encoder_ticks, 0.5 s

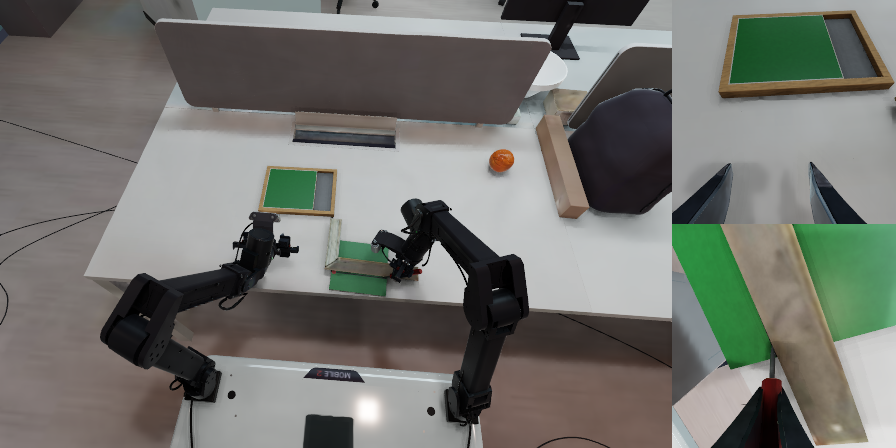R joints 18 110 83 -67 -17 -46, 304 -151 47, -20 26 -95, 86 -41 -29, 14. L joints -23 87 35 18 -18 -12, 385 196 70, 83 -2 -56, -3 -100 0, 54. Camera -101 -7 934, 53 3 -85, 7 -100 1
2258,3305,2987,1288,1856,1525,14,1783,3035,2441,2257,1843,1917,54

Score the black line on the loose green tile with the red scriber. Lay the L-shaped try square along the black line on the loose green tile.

2254,3305,2990,1268,1887,1521,0,1783,3035,2441,2257,1843,1917,54
